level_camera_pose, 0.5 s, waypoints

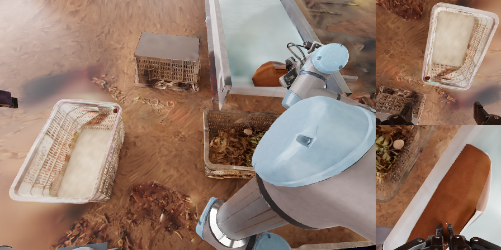R 478 510 573, 28 74 61, -55 -40 74, 9. L -411 339 238, -5 87 48, -99 2 -13, 88. Camera 1102, 6 86 51, 100 -6 0
R619628393528574561445460574009 L397585309495587548401502487088

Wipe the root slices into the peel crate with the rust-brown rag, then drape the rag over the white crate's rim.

R611593393498592539429471564000
